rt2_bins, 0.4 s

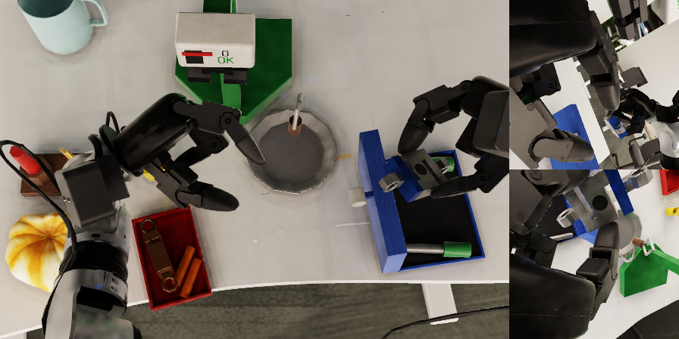R 251 -150 183, -30 70 -64, 95 29 -12, 42, tips 2 56 133, -1 109 128, -44 44 62. L 263 31 212, -58 -78 -24, -57 60 -57, 39, tips 15 -57 131, 14 -102 134, -33 -36 59. Camera 65 55 777, 34 -6 -94, -18 -98 0

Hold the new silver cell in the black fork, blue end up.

0 129 163 131 170 137 168 255 128 128 128 128 128 128 128 128 128 128 128 128 128 128 128 139 128 128 128 128 128 128 128 128 128
